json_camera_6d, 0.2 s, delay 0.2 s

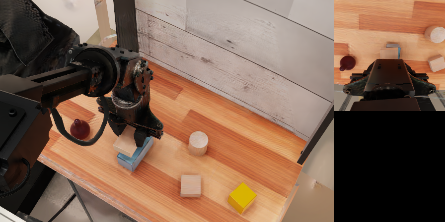R -52 31 640, 0 51 86, 89 40 -23, 28. Camera 631, 0 -50 -86
{"arm": {"position": [-0.052, 0.031, 0.640], "rotation": [0.458, -0.763, 0.456, 0.889, 0.395, -0.231], "gripper": 0.028}}

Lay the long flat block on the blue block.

{"arm": {"position": [-0.048, 0.038, 0.639], "rotation": [0.530, -0.733, 0.427, 0.848, 0.456, -0.270], "gripper": 0.017}}
